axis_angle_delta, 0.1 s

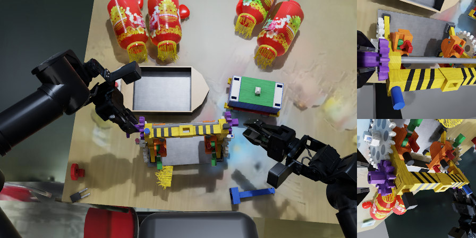R 367 -180 182, 51 75 -42, 60 4 80, 29. L 379 153 175, -46 -51 -73, -83 -6 56, 23. Camera 155 20 1162, 24 0 -97, 0 -100 0

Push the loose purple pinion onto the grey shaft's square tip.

right position: -0.2 -0.4 0.2; rotation: 0.03 -0.99 0.12 0.1; gripper: 2.8
left position: 0.0 0.0 0.0; gripper: 0.0
